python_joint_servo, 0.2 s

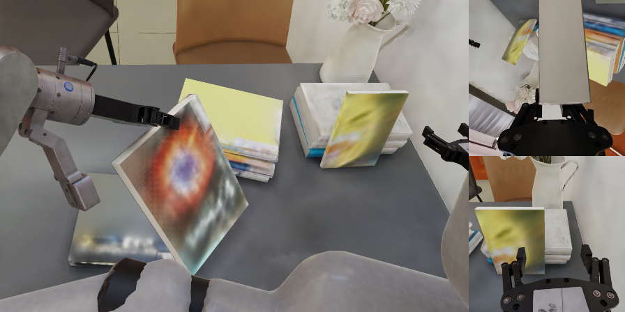R joints 1 21 2 -128 17 53 17, 490 -166 221, 87 39 -30, 42 -91 3, 70. L joints 73 61 -78 -121 75 -61 22, 309 309 244, 51 -65 -57, 28 75 -60, 22. Camera -70 197 737, 59 0 -81, 23 -96 17
right.servo_j([0.012, 0.360, 0.027, -2.228, 0.304, 0.923, 0.290])
right.gripper.move(0.070)
left.servo_j([1.271, 1.068, -1.364, -2.113, 1.310, -1.061, 0.378])
left.gripper.move(0.022)

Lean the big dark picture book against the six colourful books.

left.servo_j([1.257, 1.155, -1.371, -2.076, 1.363, -1.073, 0.440])
left.gripper.move(0.000)
